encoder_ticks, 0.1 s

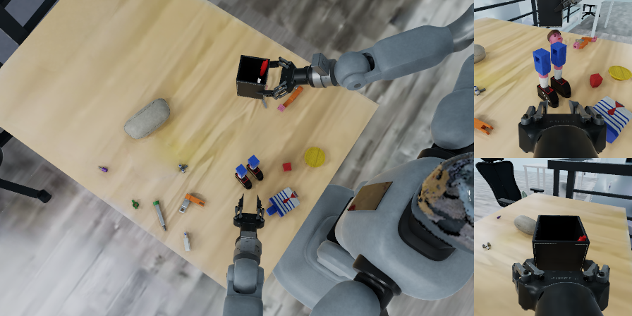R joints -24 13 -43 122 75 -10 21, 504 -211 169, 79 35 -51, 40 -91 0, 86. L joints 19 -11 71 -123 -50 1 0, 327 97 69, 41 -70 -59, -86 -50 0, 43. Camera 251 250 1356, 14 -18 -97, -82 -57 -1
1770,2196,1557,3435,2900,1935,2290,86,2265,1928,2852,649,1478,2064,2046,43

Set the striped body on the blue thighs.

1781,2240,1571,3381,2894,1914,2266,45,2265,1928,2852,649,1478,2064,2046,43
